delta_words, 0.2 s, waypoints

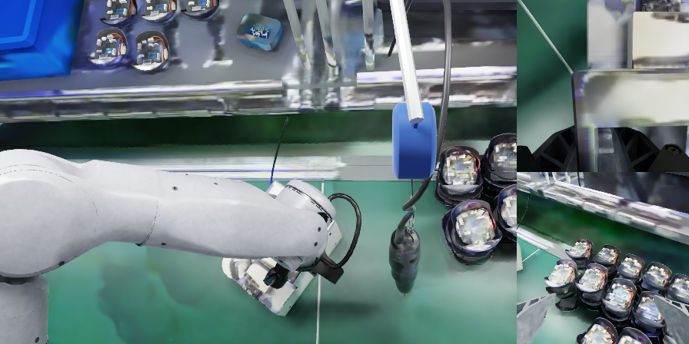R 313 665 75, -34 56 76, 91 -2 42, 82. L -112 859 134, -5 100 -4, -79 -2 62, 19. Camera 966, -22 92 32, 97 23 0

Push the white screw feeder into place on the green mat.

L right 1 down 2 near 3 tipaway 0 close 19
